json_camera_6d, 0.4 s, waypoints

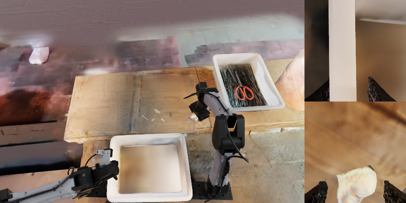R 272 86 967, 2 50 86, 48 75 -45, 67. L -206 331 843, 19 3 98, 97 -14 -19, 39. Camera 922, -2 -47 -88
{"right": {"position": [0.272, 0.086, 0.967], "rotation": [0.875, -0.428, 0.227, 0.484, 0.751, -0.450], "gripper": 0.067}, "left": {"position": [-0.206, 0.331, 0.843], "rotation": [-0.130, -0.990, 0.059, 0.973, -0.139, -0.187], "gripper": 0.039}}

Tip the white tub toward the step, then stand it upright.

{"right": {"position": [0.273, 0.089, 0.975], "rotation": [0.871, -0.440, 0.218, 0.490, 0.745, -0.452], "gripper": 0.059}, "left": {"position": [-0.210, 0.328, 0.845], "rotation": [-0.141, -0.989, 0.035, 0.974, -0.145, -0.172], "gripper": 0.038}}
